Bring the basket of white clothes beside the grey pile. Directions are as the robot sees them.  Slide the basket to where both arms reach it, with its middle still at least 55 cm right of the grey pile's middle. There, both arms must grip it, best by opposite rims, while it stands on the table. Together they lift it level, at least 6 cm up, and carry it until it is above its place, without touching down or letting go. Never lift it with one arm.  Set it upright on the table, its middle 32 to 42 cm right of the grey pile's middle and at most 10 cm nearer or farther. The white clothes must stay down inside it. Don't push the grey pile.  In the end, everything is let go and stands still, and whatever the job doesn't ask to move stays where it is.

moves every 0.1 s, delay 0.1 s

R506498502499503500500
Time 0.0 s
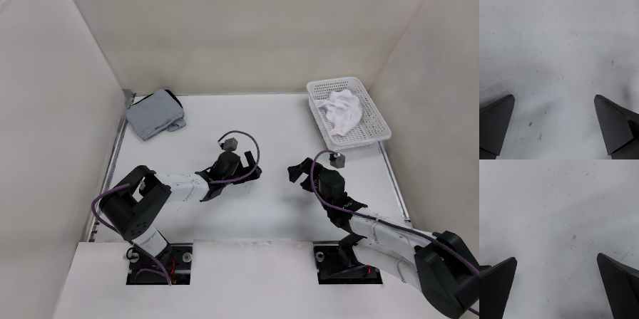C560 R553696353484541590585552492093 L507703356547558566582443492094

R511496504498507500500
R521492507497512500500
R527484511497517500500
R535475516498523500494
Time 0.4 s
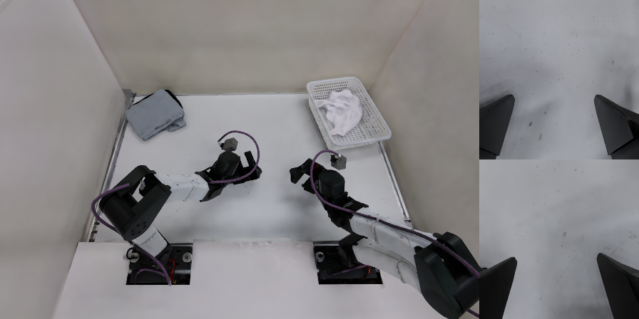C560 R556698352488546588586550485093 L507703356547558566582443492094

R538470519498526500494
R543472518497528500493
R546476515495529499500
R547478513494529498495
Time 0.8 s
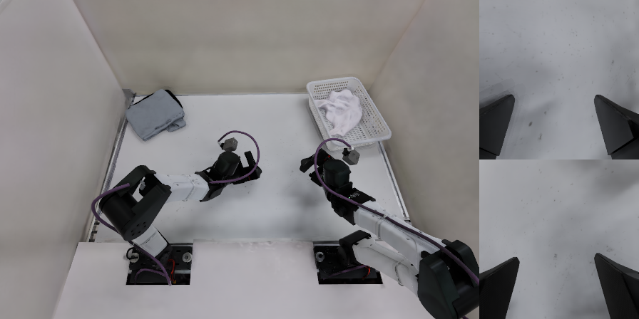C560 R566691357507549587580549465087 L507703356547558566582443492094

R546480512493529498500
R547481511493529498495
R547481511493529498500
R548481510493529497495
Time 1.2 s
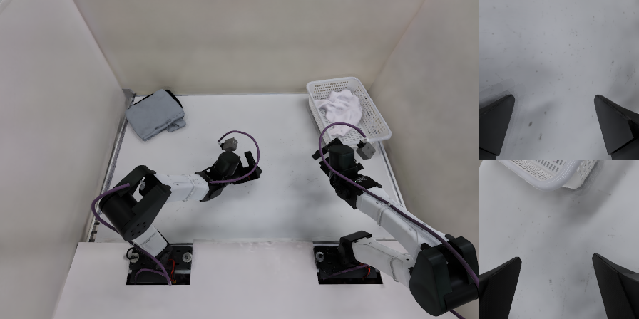C560 R578686362529555578568546443082 L507703356547558566582443492094

R547480509493529497500
R547480508493529497495
R547480507494528497500
R536485503496522497500
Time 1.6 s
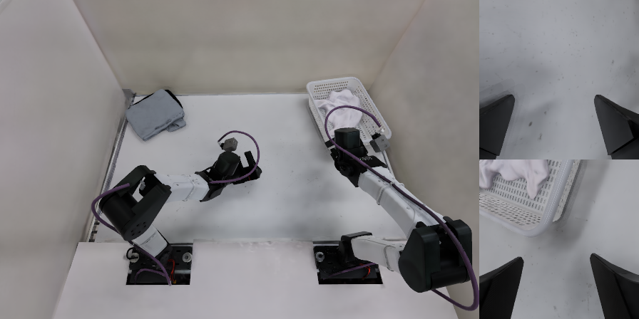C560 R590682366548560564551540424077 L507703356547558566582443492094

R533488501496520497500
R529488500496518496500
R529486503496518496500
R527486503497515496500
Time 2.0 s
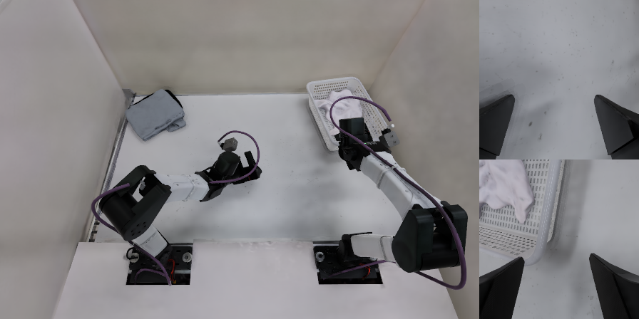C560 R598680368558563552537536414076 L507703356547558566582443492094

R523488500498513496495
R521489499498512496495
R519489500498511496500
R519489501499510496500
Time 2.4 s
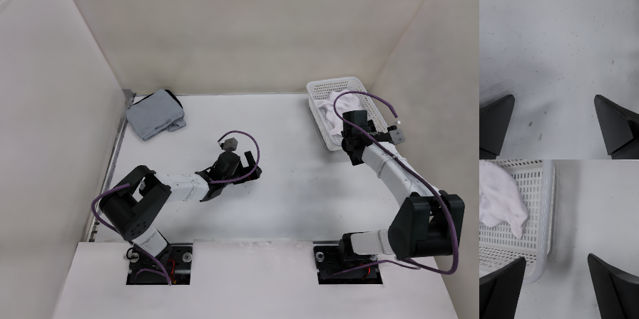C560 R602679369563564544529533410072 L507703356547558566582443492094

R518489501499510496500
R518489500499510495500
R517488501499509495500
R514489500500507495500
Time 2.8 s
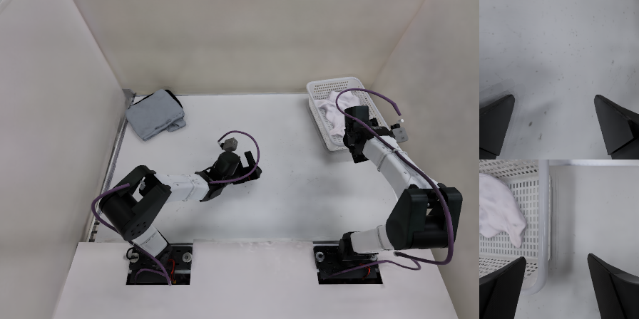C560 R605679370566565539523532408072 L507703356547558566582443492094

R512490498500506496500
R510490498500505496500
R509489499500504496500
R509489500500504496500
